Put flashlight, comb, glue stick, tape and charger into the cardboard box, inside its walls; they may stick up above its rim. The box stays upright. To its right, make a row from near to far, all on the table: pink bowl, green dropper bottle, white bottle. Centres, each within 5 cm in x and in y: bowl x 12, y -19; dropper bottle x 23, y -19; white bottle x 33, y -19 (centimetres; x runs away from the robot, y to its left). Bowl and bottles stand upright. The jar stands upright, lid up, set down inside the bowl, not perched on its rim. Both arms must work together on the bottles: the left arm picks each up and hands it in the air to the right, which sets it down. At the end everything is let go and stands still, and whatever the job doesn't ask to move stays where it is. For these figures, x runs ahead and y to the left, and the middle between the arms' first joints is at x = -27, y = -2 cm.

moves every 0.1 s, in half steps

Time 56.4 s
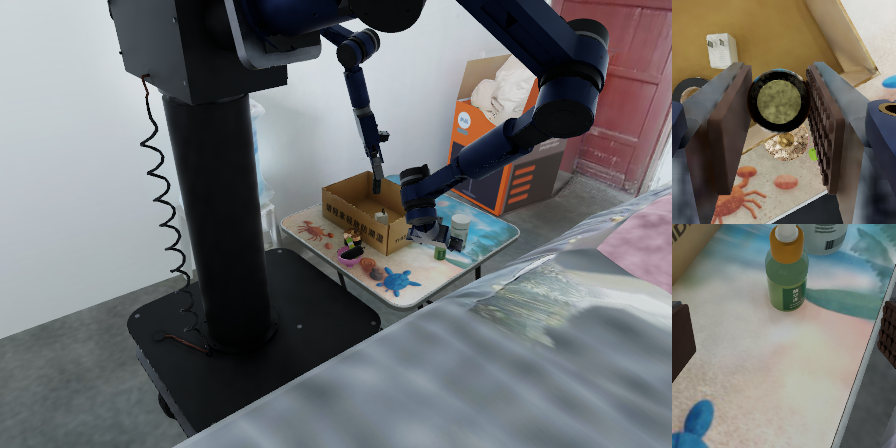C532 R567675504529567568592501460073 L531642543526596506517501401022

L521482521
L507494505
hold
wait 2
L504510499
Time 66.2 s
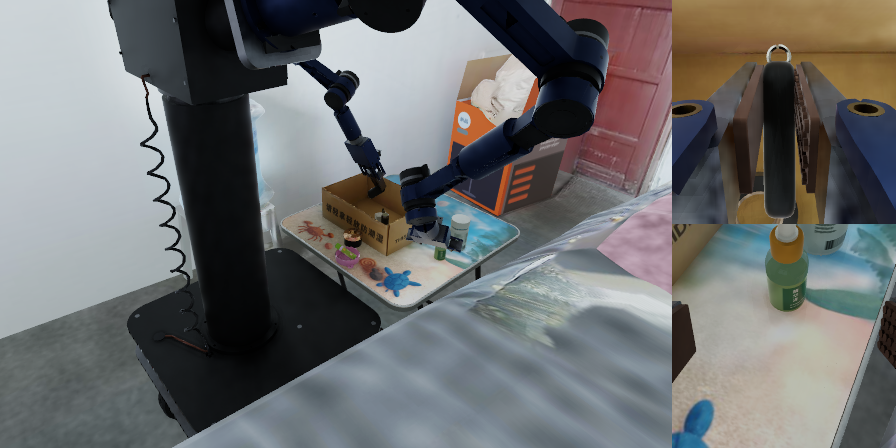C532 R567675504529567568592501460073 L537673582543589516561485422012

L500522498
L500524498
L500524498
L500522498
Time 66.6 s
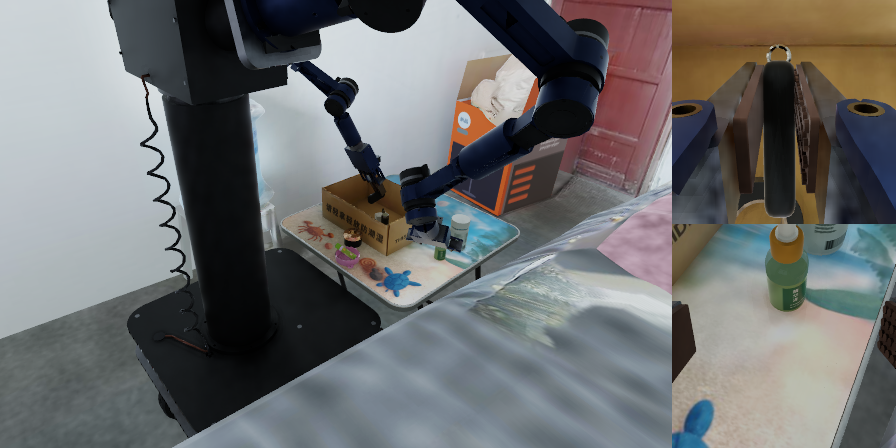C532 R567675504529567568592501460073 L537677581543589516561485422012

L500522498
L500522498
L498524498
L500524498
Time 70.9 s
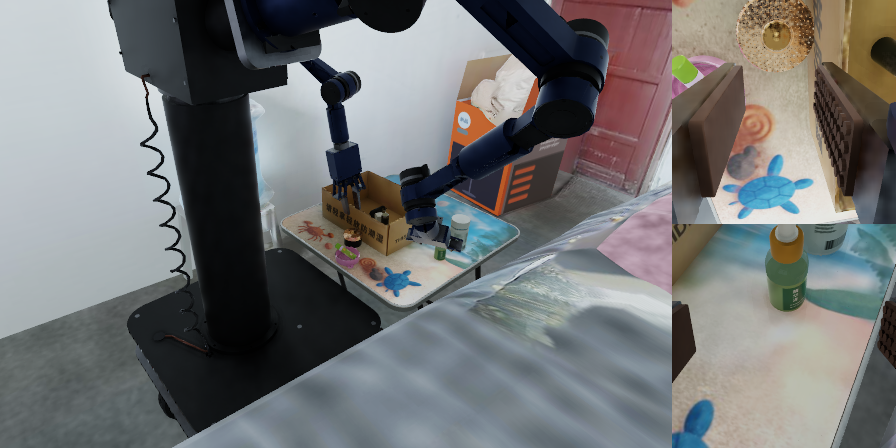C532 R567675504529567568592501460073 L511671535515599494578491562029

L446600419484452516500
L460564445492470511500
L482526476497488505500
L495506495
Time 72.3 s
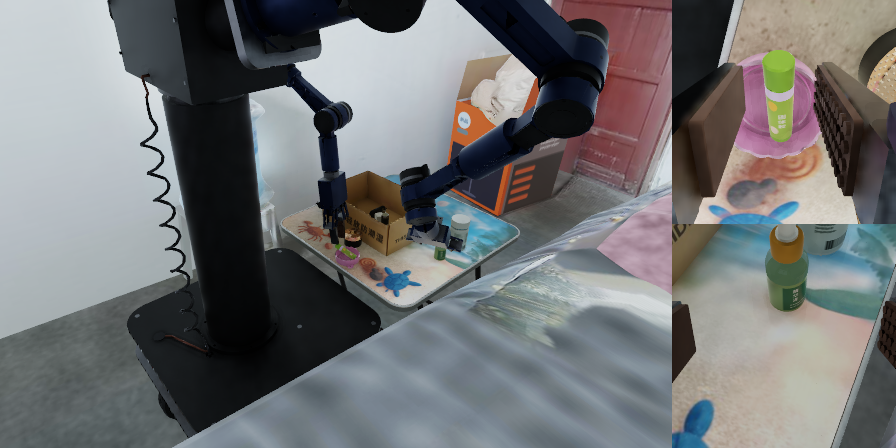C532 R567675504529567568592501460073 L502684524509599489548505588029

L499522496
L502524498
L501524496
L499514496500500502479
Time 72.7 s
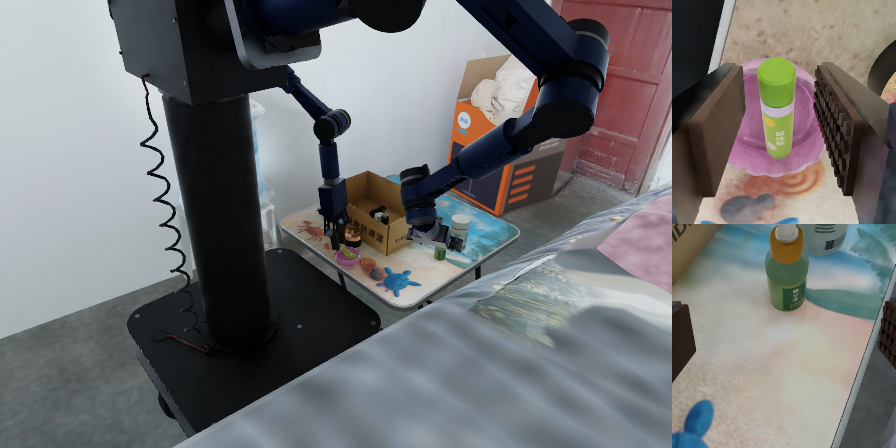C532 R567675504529567568592501460073 L502689524510599489547505588029

L500504498500500502479
L502500500500500500486
L500500500500500500494
L500500500500500500494
L500500500500500500494
L498490500
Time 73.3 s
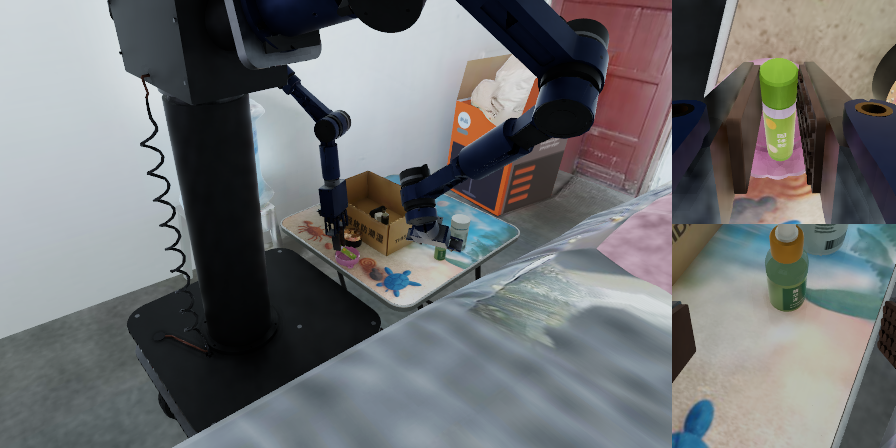C532 R567675504529567568592501460073 L502690523509599489547505588015

L496482501
L496476503
L498474502
L500450502
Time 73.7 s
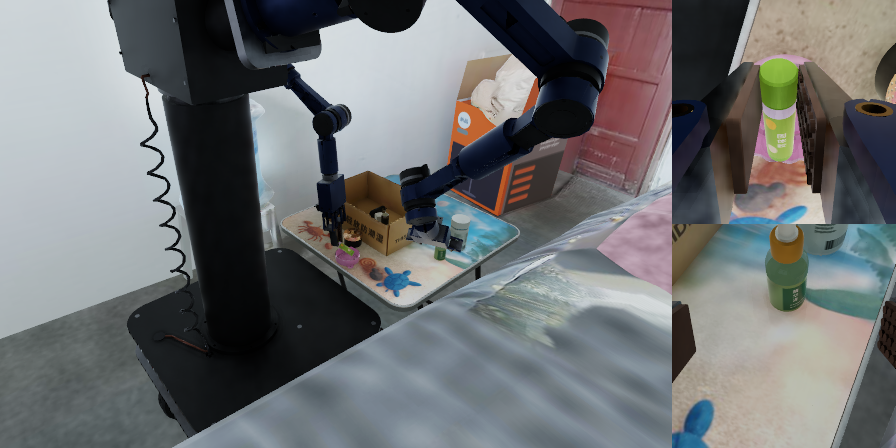C532 R567675504529567568592501460073 L501684522509599488547506588015

L502424502
L507404503
L507394503
L507390503
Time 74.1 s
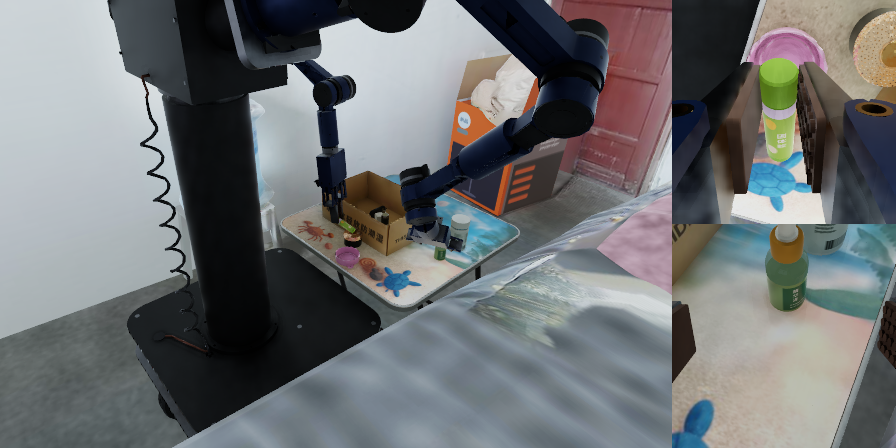C532 R567675504529567568592501460073 L501664522509599489547506588015

L507390503
L507410503
L505430503
L502464502
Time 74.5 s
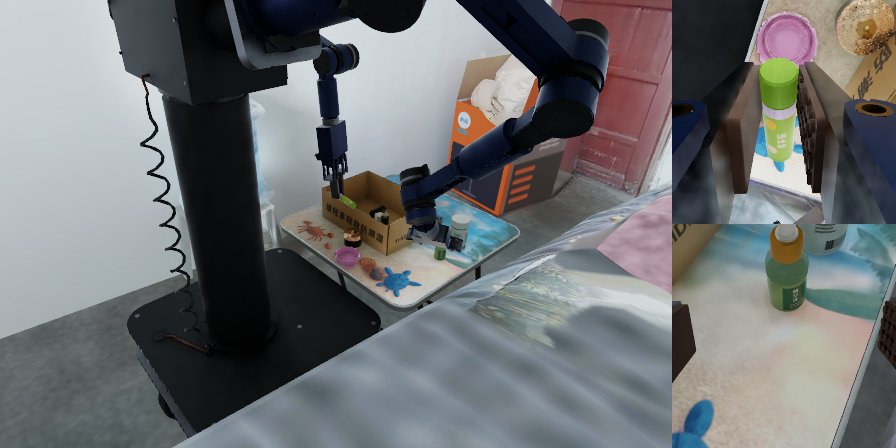C532 R567675504529567568592501460073 L502647523510599489548505588015

L502490502
hold
hold
L511508508500492498490
L535528533498470498490
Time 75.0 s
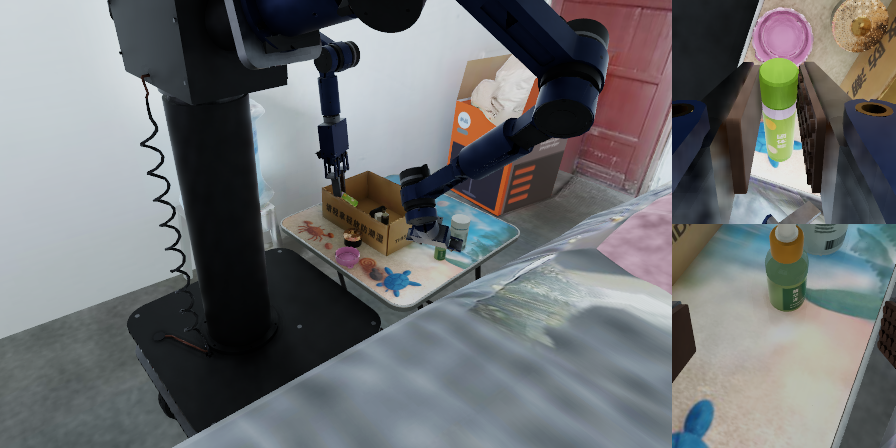C532 R567675504529567568592501460073 L504648524510599489542506591015

L561554570495442497490
L576576606493422495490
L575592641493412493490
L561600667495406493490
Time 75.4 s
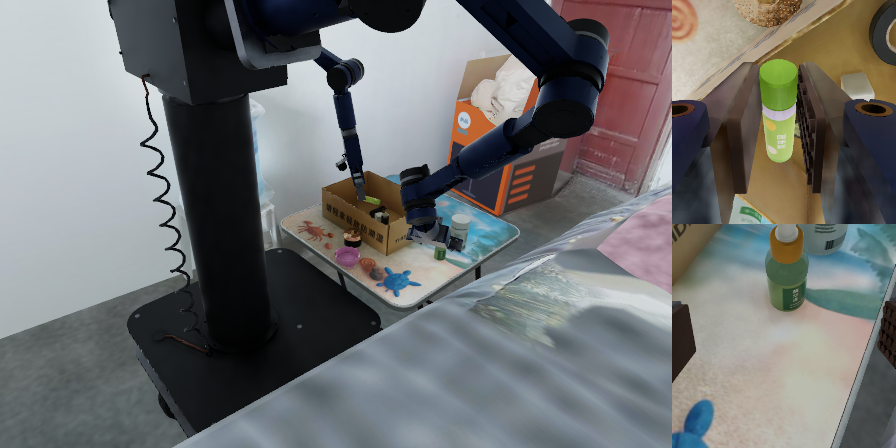C532 R567675504529567568592501460073 L520664549521598494483510598015

L538596680497410492490
L515584670499422492490
L498564640501440494490
L492538586501464496490
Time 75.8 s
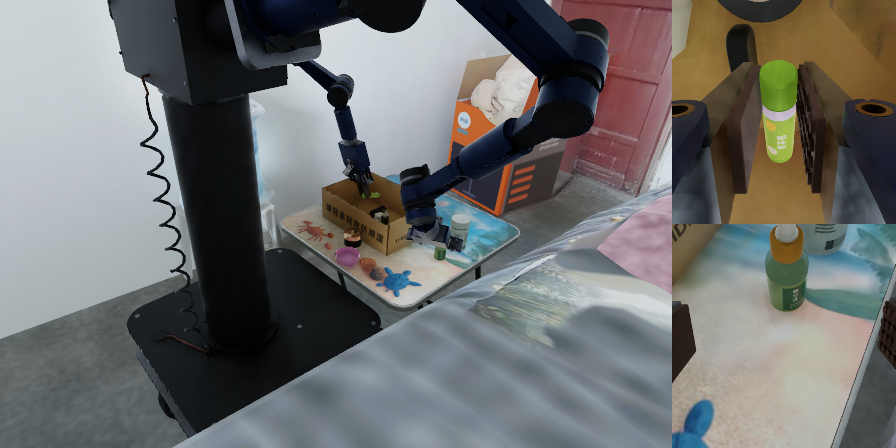C532 R567675504529567568592501460073 L524679581526596506437513577015

L496516531502486498490
L499504506
hold
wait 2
L500510500
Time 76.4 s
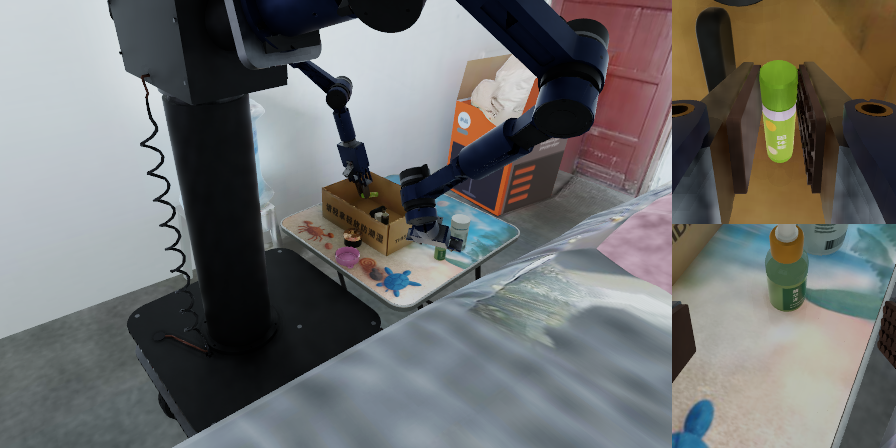C532 R567675504529567568592501460073 L524681583527596508435512575015

L500520498
L498524498
L498524498
L500524498
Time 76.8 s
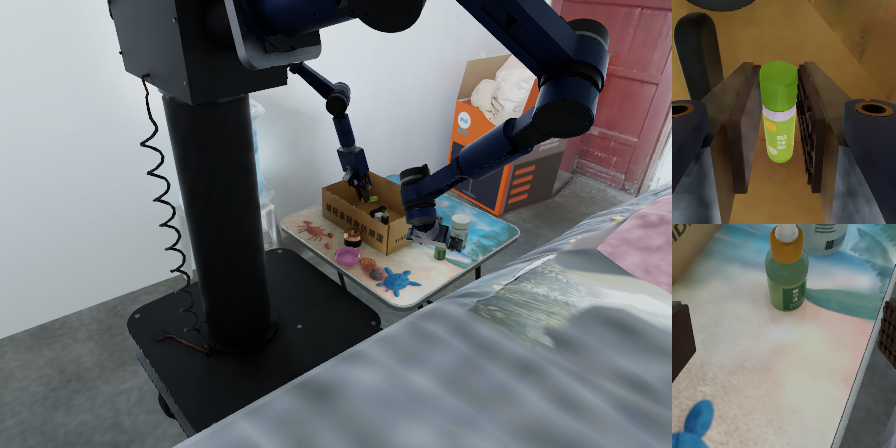C532 R567675504529567568592501460073 L524685584527596508435512575015

L500524498
L498524498
L498524498
L500514498500500500518
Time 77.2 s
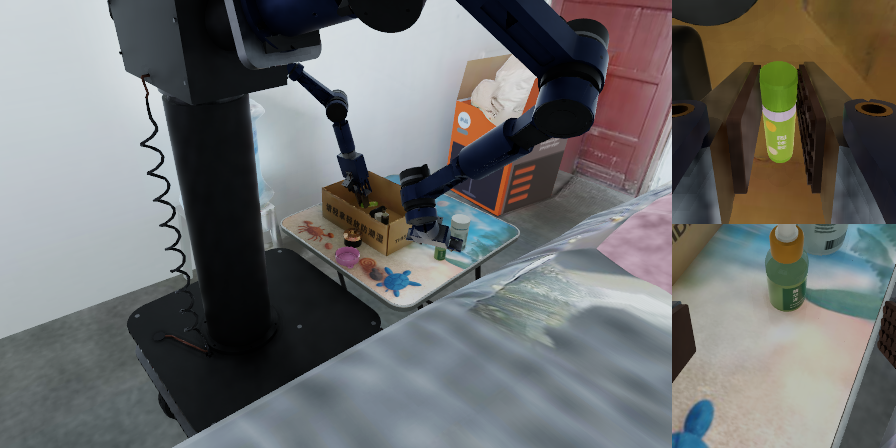C532 R567675504529567568592501460073 L524690584527596508435512575015

L499504496498500500518
L500500500500500500515
hold
hold
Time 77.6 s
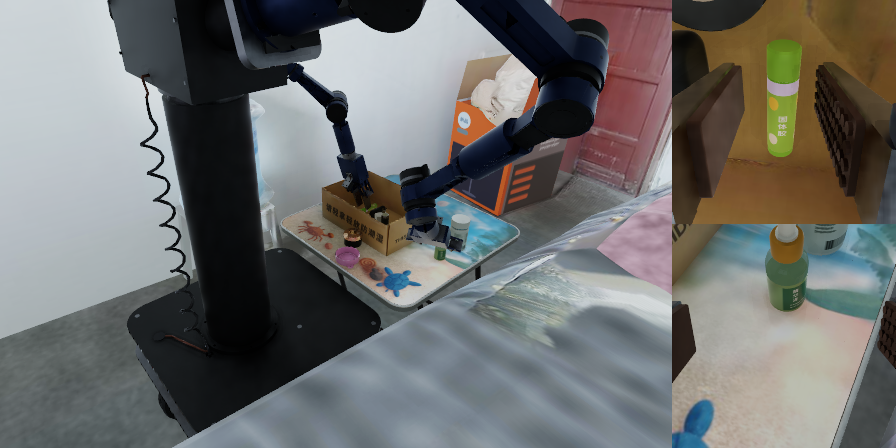C532 R567675504529567568592501460073 L524690583527596507434513574030

hold
hold
L500478500
L500458500
L498438488502504502507
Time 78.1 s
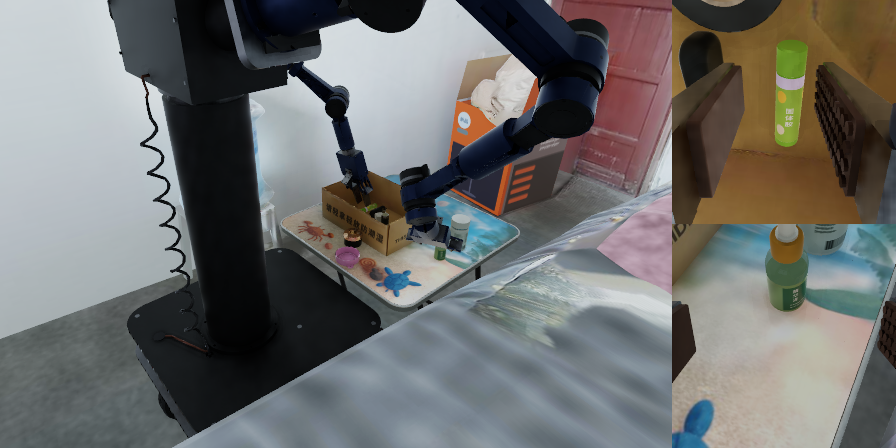C532 R567675504529567568592501460073 L523687582527596507434513574030

L493428467504504501507
L490432445506506501515
L484442430507508503511
L482446422507510503518
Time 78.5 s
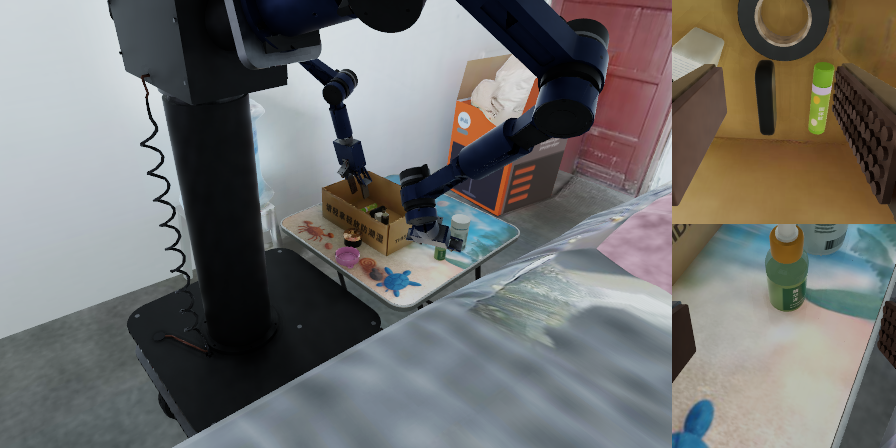C532 R567675504529567568592501460073 L519672569524597510437508577047

L484446421508510503512
L484448421508508503518
L484448419507508503512
L488458435505506503513
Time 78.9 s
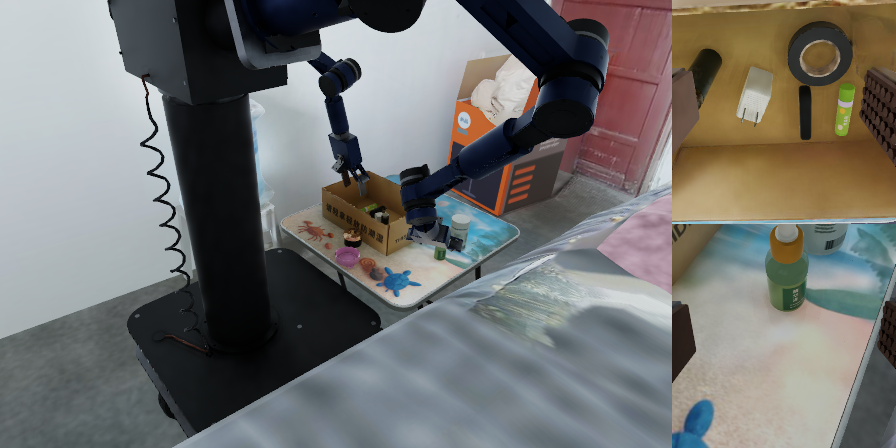C532 R567675504529567568592501460073 L515663556522597514441502580065

L493468453504506501507
L497482476502504500505
L501494492
hold
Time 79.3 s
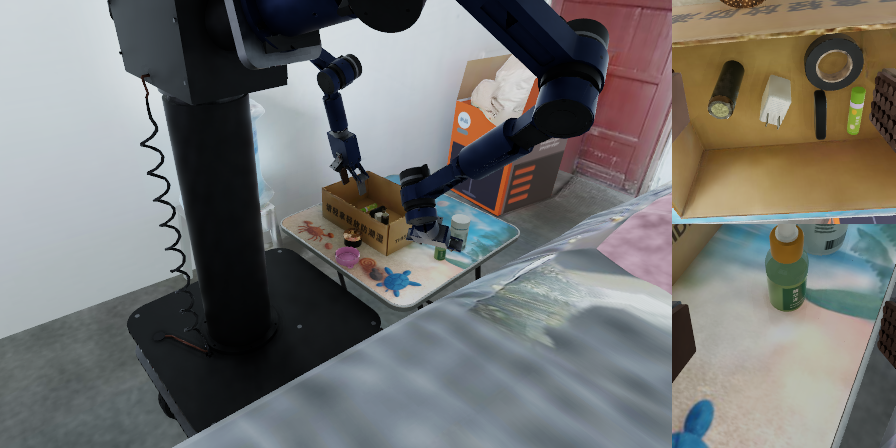C532 R567675504529567568592501460073 L514658549522596515443500582071

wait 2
L496524486
L483574452
L466606420
L465586424
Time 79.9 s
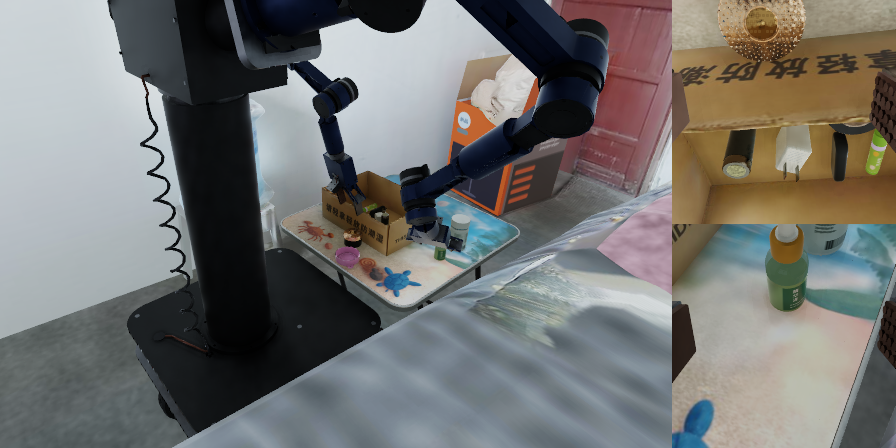C532 R567675504529567568592501460073 L511673539522596515443500582071

L480538460
L494510489
hold
hold
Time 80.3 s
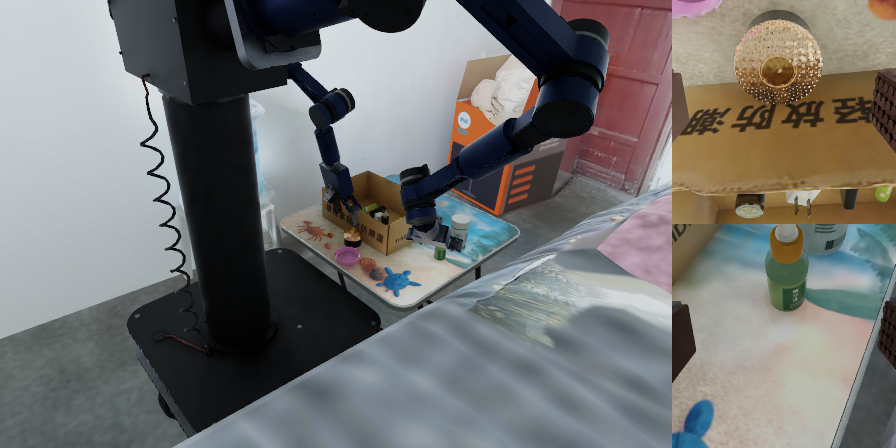C532 R567675504529567568592501460073 L509676536522596515443500582071

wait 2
L504510501500498500500
L508520503
L510524503
L510524503
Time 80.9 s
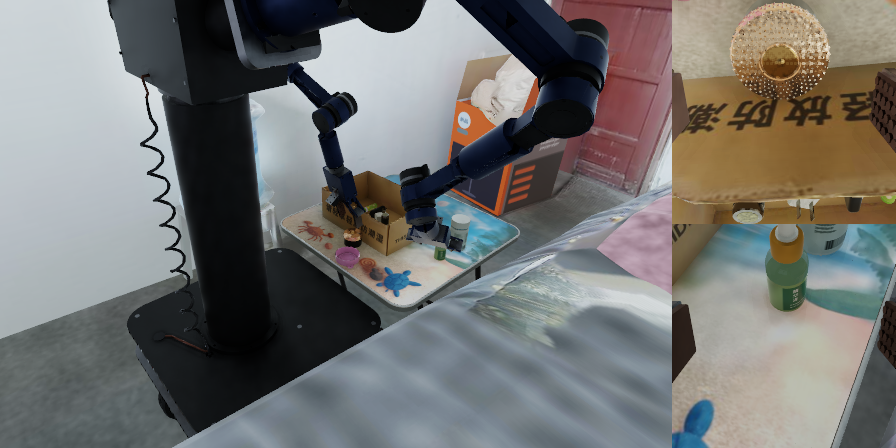C532 R567675504529567568592501460073 L512679538522596516442500582071

L507524503
L504526501
L505528503
L507526503
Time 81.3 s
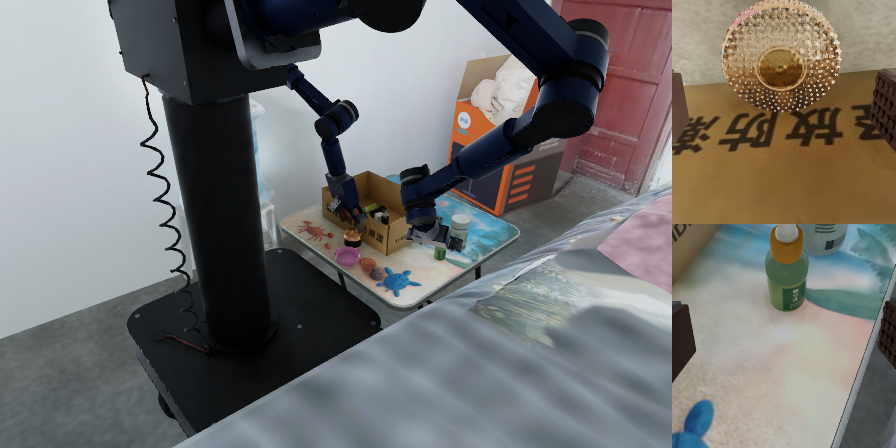C532 R567675504529567568592501460073 L513685539523596516443500582071

L504526501
L504526501
L504526501
L504526501
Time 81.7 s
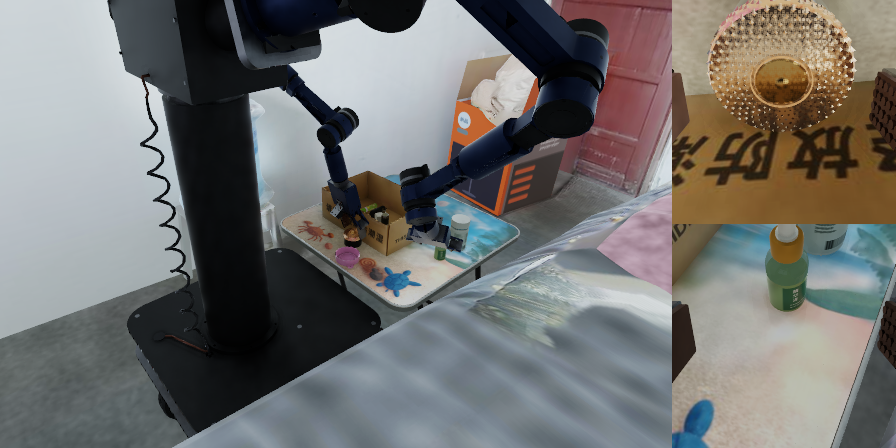C532 R567675504529567568592501460073 L515690540522596516443500582071

L502514500502498500475
L500504498502498500475
L500500498500500500482
L500498500500502500490
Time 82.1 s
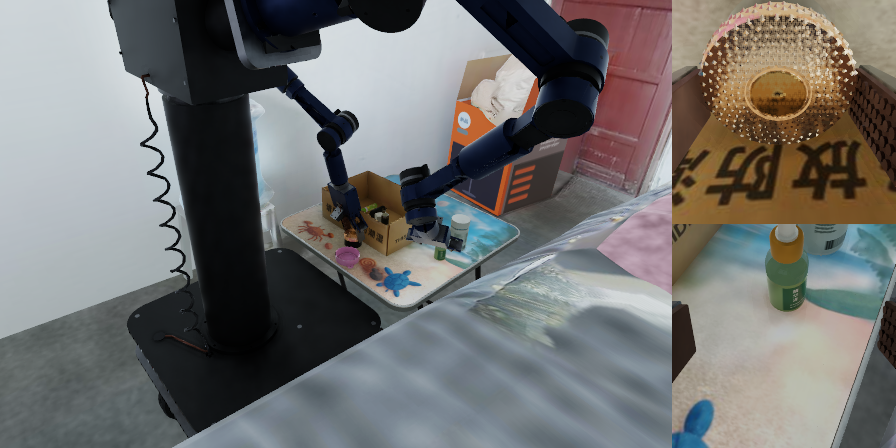C532 R567675504529567568592501460073 L514691539522596516442500581057

L498496500500500500490
L500498500500500500490
L498490500
L495482495
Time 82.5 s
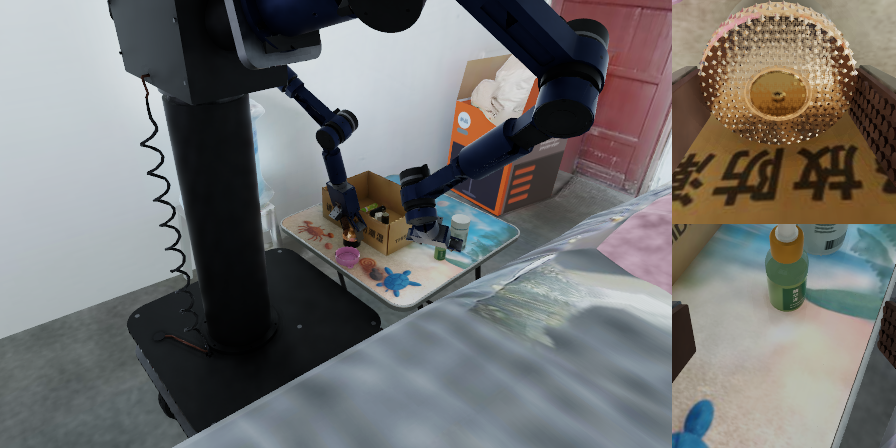C532 R567675504529567568592501460073 L514690538522596516442500581057

L499458490
L500436484
L498438474
L495448462
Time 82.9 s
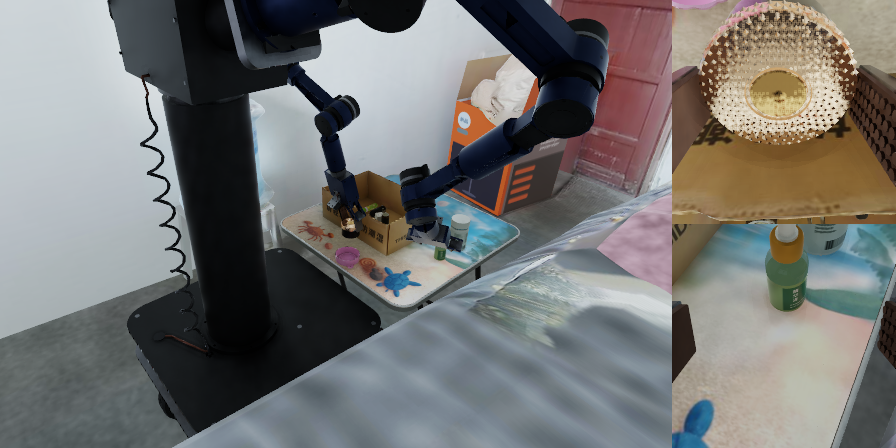C532 R567675504529567568592501460073 L512680535522596516441499581057

L496472474
L501492492
hold
hold
L496514472
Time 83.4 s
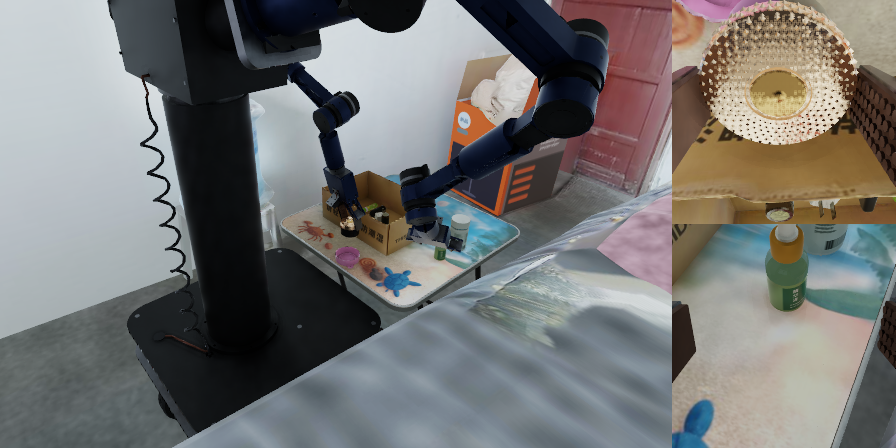C532 R567675504529567568592501460073 L512677531522596517442499581057

L482540420
L476542402498502500490
L483520442
L494504487
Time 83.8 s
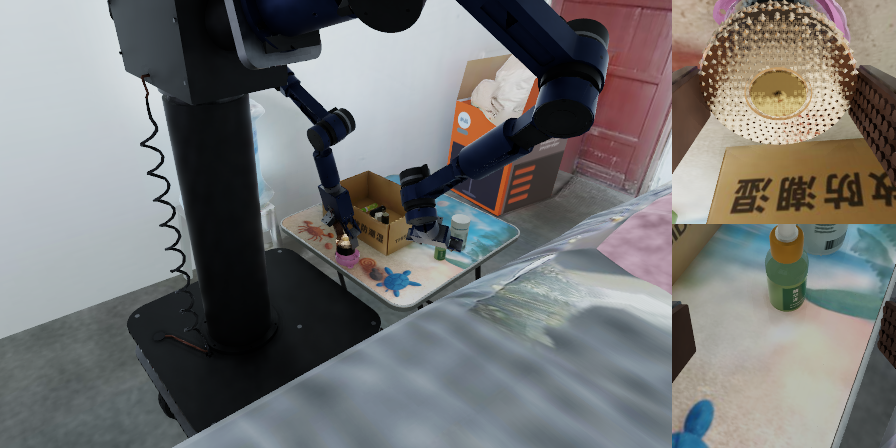C532 R567675504529567568592501460073 L509682518522596515442500582057

hold
hold
hold
L505508503
L508518511
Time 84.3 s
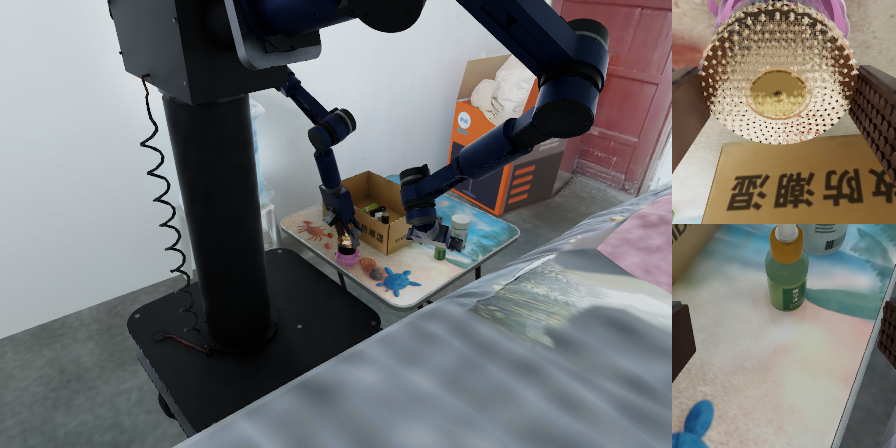C532 R567675504529567568592501460073 L510683519523596516442500582057

L503522508
L498524500
L500524498500502500490
L500522498500506500490
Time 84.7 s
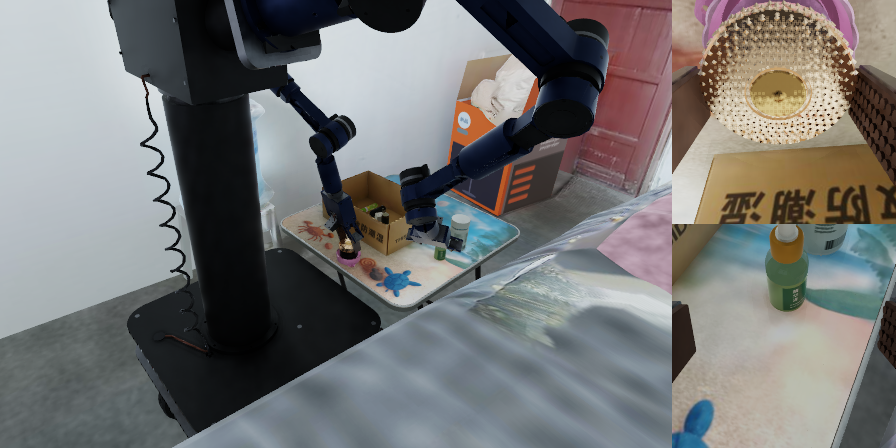C532 R567675504529567568592501460073 L511688520523596516444500583057

L501512494500514500490
L503504493500520500490
L505502495498522500490
L506502497500522502490
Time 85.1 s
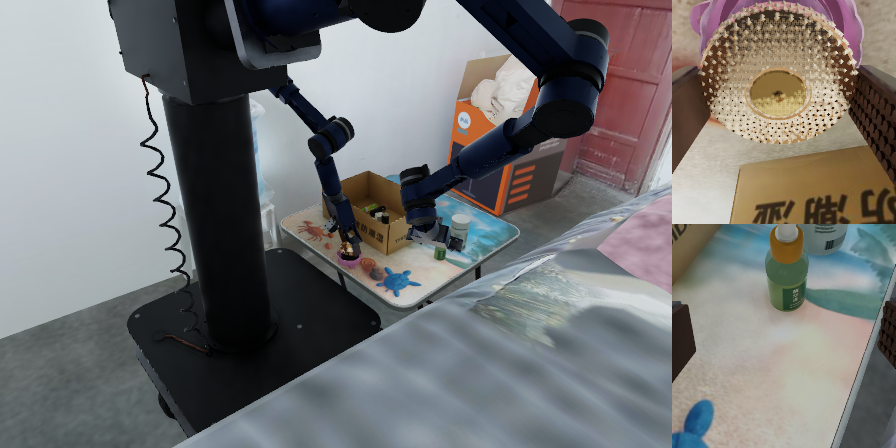C532 R567675504529567568592501460073 L512689519525596512457500590057

L506504497500520500490
L505506495500518500490
L502506500500508500519
L500502500500500500519
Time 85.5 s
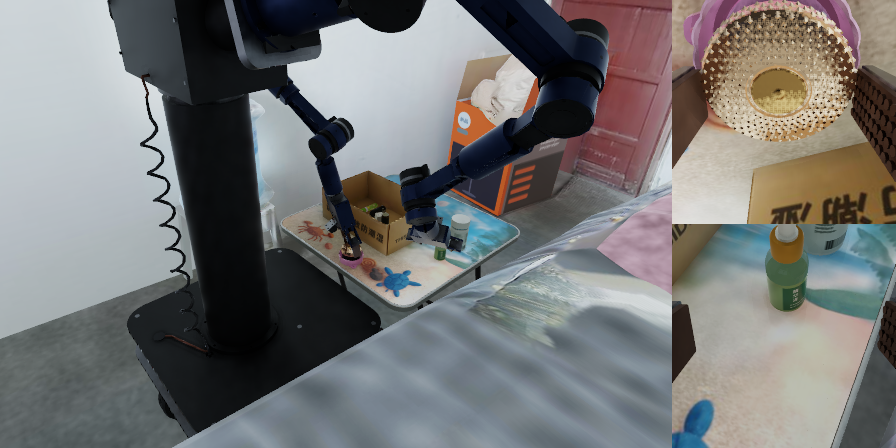C532 R567675504529567568592501460073 L513690519526596510465500594065

L500500500500500500516
L500500500500500500505
hold
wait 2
L500476500
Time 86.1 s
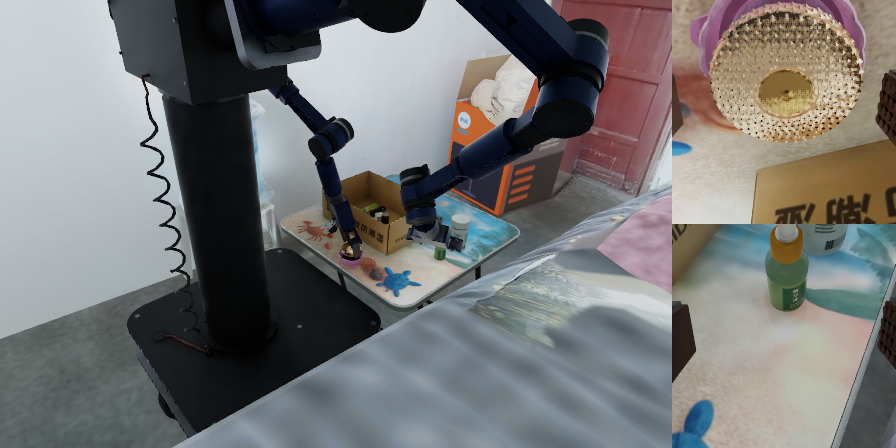C532 R567675504529567568592501460073 L512689518526596509465500594074

L500454500
L492436525
L478428546
L471432567
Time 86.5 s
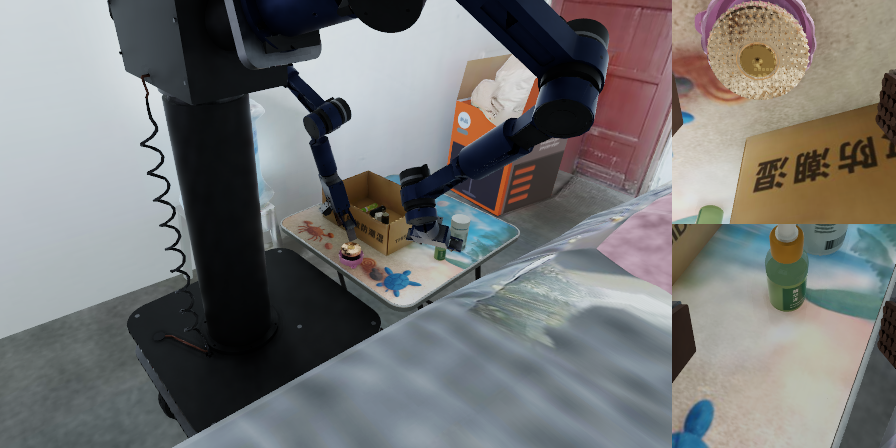C532 R567675504529567568592501460073 L508677522525596509465501594074

L464438574
L463442578
L463442576
L469454563
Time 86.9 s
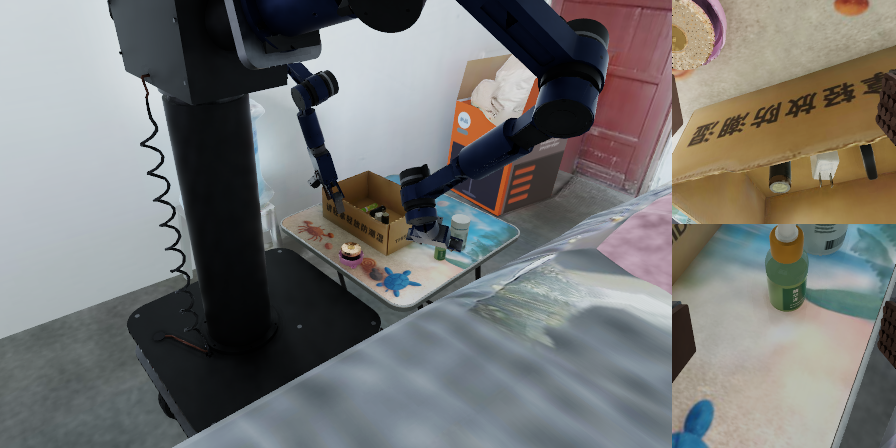C532 R567675504529567568592501460073 L500665538526596509466500594074

L477464548
L487482524
L497496507
hold
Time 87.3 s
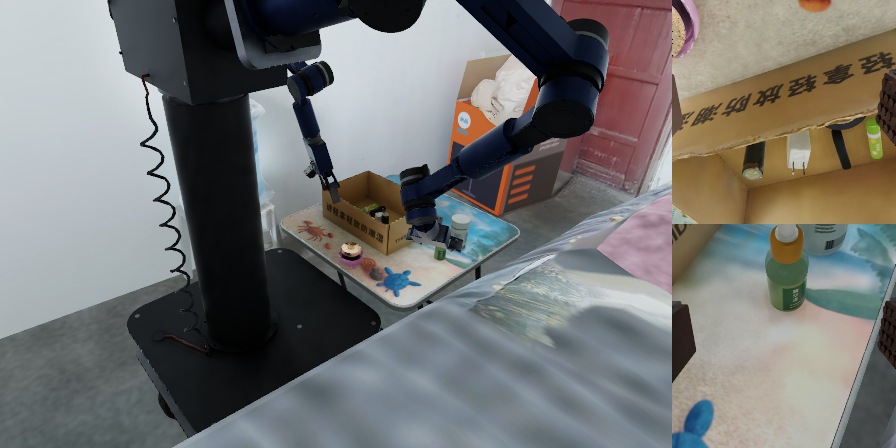C532 R567675504529567568592501460073 L498661543526596510466500594074

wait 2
R488504502498498500500
R457514508494490501500
R416526518490480501500
R380530526486470502500
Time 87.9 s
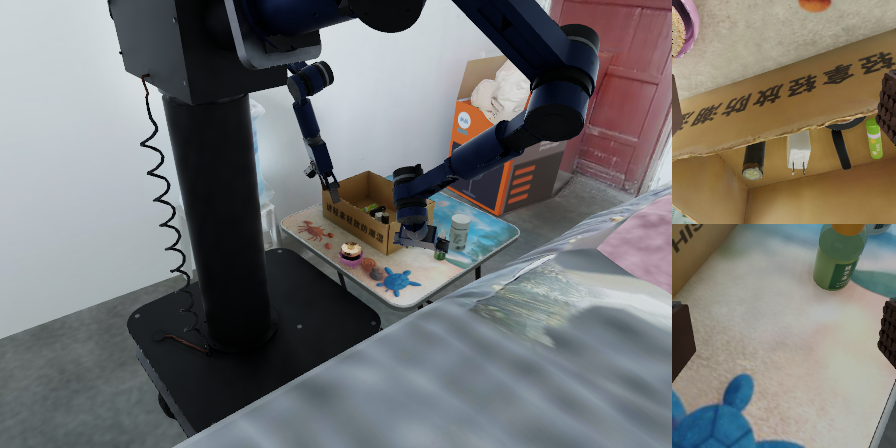C532 R555679506521571567596498471073 L498661543526596510465500594074

R355526529486464504500
R345518531490462503500
R345512529493462505500
R358504525495466505500
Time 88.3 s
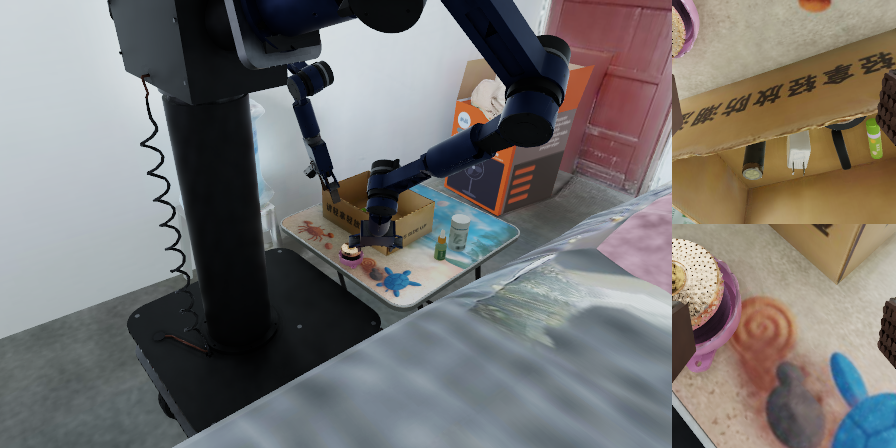C532 R523683512501576565600499499073 L498661543526596510465500594074

R390498520498474502500
R431496512500484502500
R472498504500494502500
R494500501
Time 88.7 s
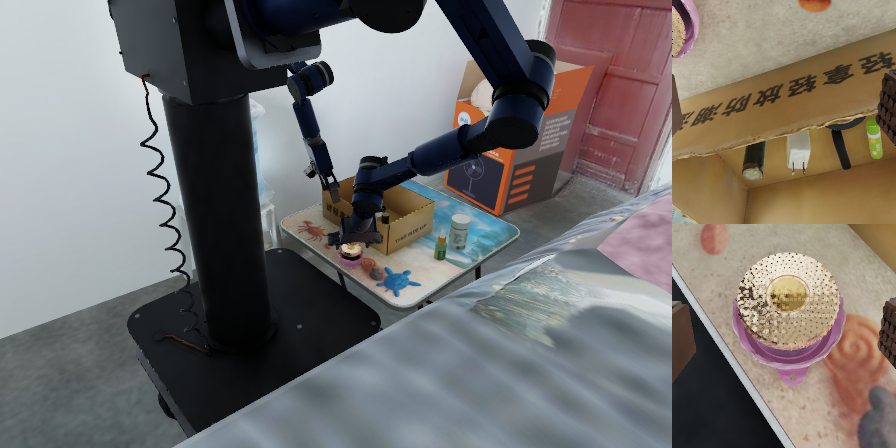C532 R511682514494576564600501509073 L498661543526596510465500594074

hold
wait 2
R501506508
R501510518
R497514521
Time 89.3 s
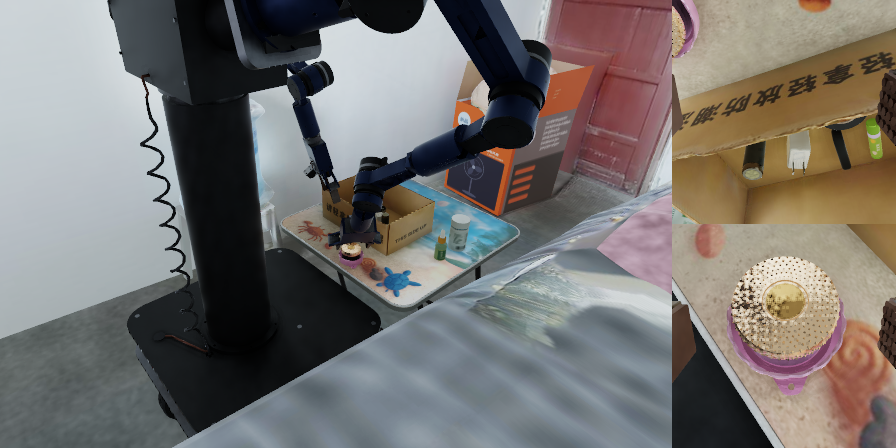C532 R511684516494577564600501509073 L498661543526596510465500594074

R497516521
R497516519
R496518517
R496518517
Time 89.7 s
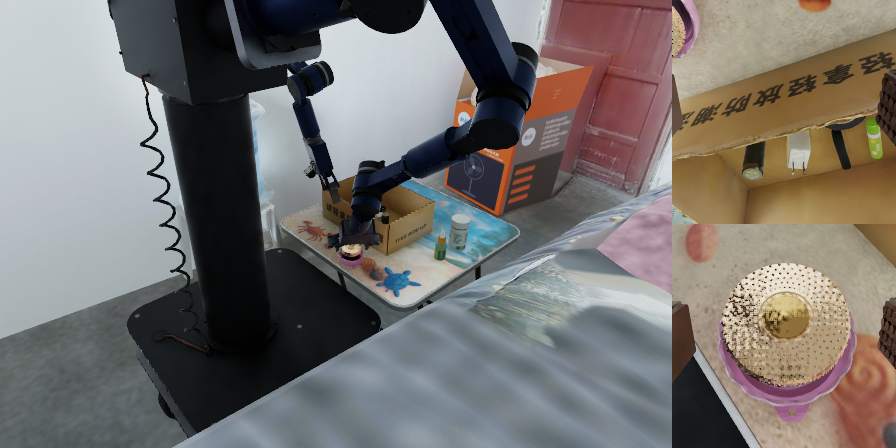C532 R511688519494577564600500510073 L498661543526596510465500594074

R496518517
R497510510498500500472
R496502503498500500472
R500498502500500500478
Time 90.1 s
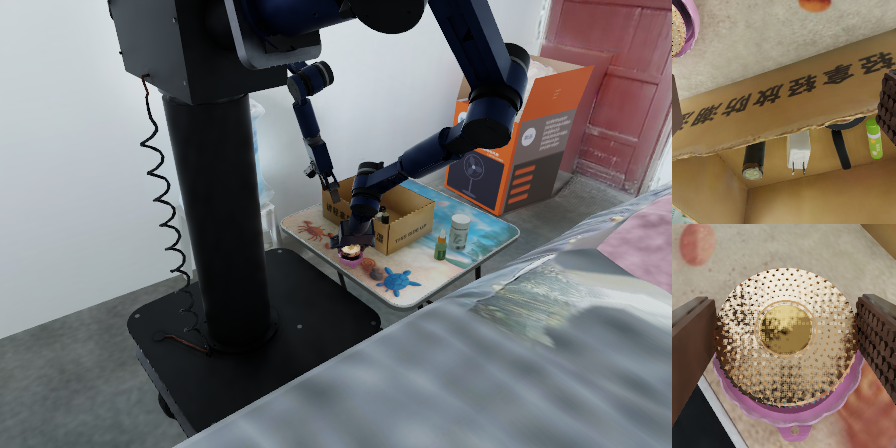C532 R510690521493577563600501509057 L498661543526596510465500594074

R500500500500500500489
R500500500500500500489
R500500500500500500489
R506494497
R514488496500502500490
R521492493500504500490
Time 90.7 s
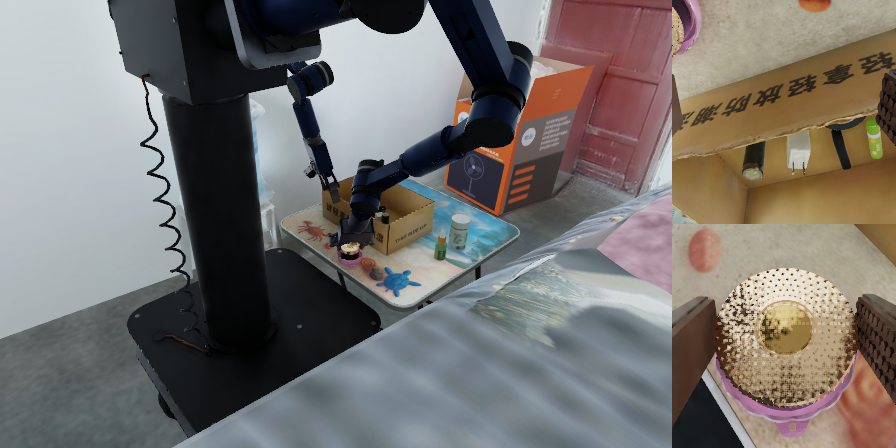C532 R511688521493577564600501509057 L498661543526596510465500594074

R525498490500506500490
R525500488
R527500490500504500490
R529500490
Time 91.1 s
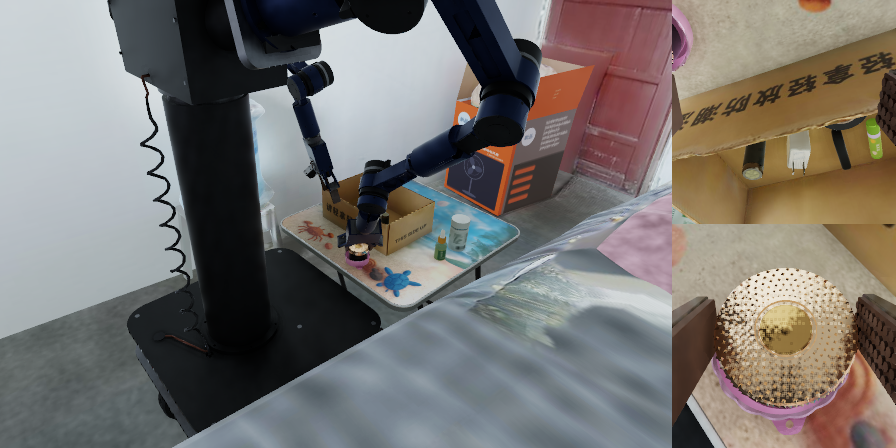C532 R516688519496577564600501506057 L498661543526596510465500594074

R527502488500504500490
R527502488500506500490
R525500490
R525500490500504498490
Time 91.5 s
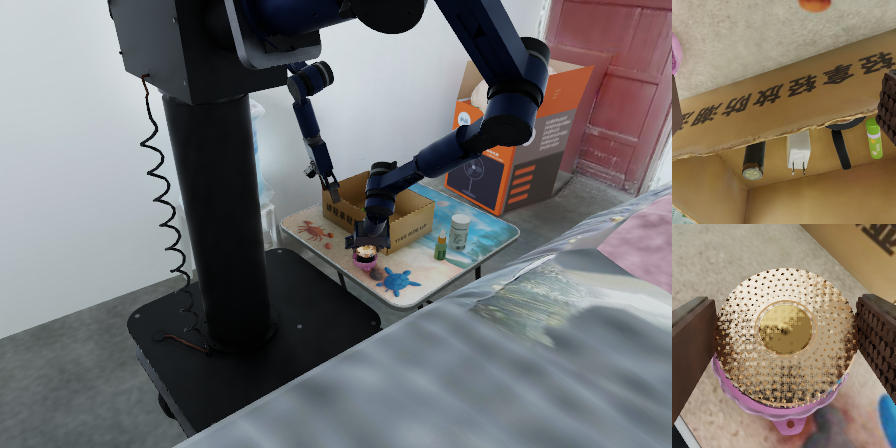C532 R522688517498577564600501502057 L498661543526596510465500594074

R527500490500506498490
R525500490
R527500488500504500490
R529500488
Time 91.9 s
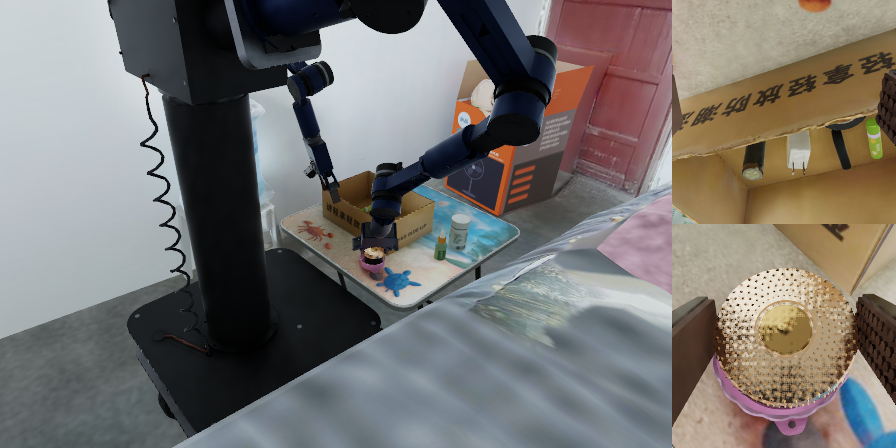C532 R527688515500577564600500499057 L498661543526596510465500594074

R527500490500504500490
R527500490500506500490
R525500490
R525500488500504500490
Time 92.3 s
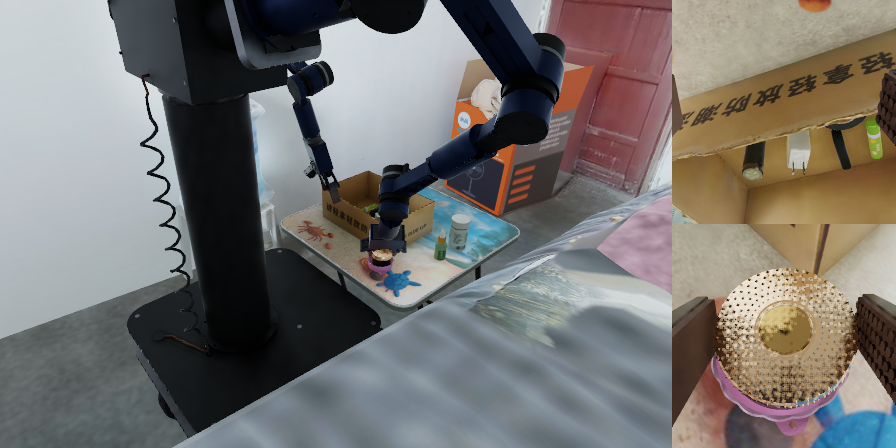C532 R532688513502577564600501496057 L498661543526596510465500594074

R527500488
R527502490500504500490
R529502490500506500490
R525500488
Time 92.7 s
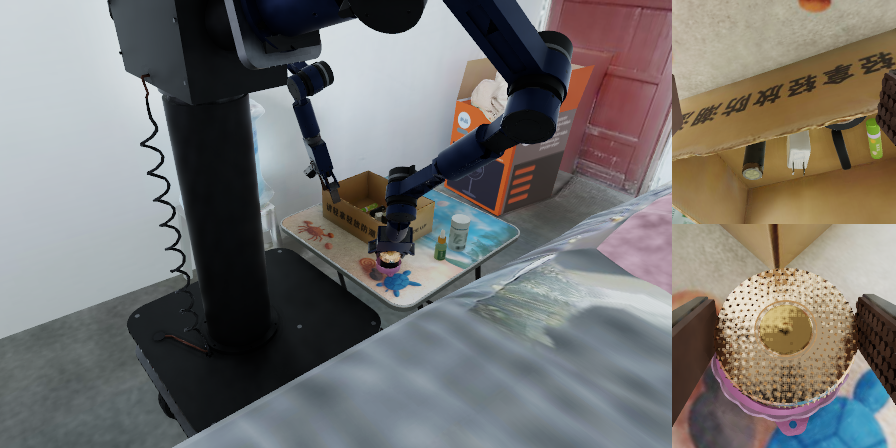C532 R538688511504577564600501493057 L498661543526596510465500594074

R525500488500504500490
R529500490500506500490
R527500490
R527500490500504500490
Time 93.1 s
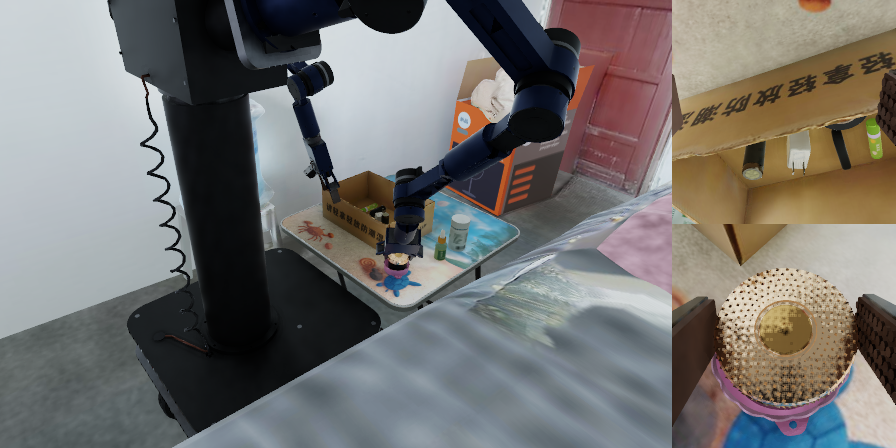C532 R543688509506577564599501490057 L498661543526596510465500594074

R527500490500506500490
R525500490
R525502488500504498490
R527502488
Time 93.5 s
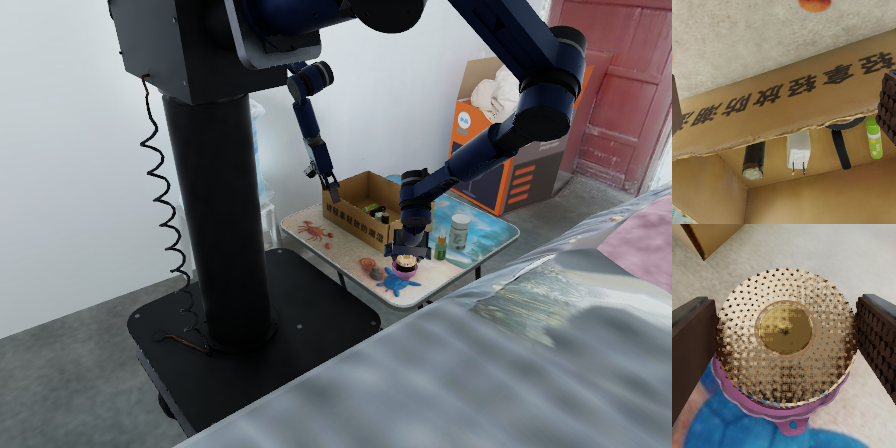C532 R548688507508577564599501487057 L498661543526596510465500594074

R525502488500504500490
R525504490
R521506491500504500490
R512502496500504500519
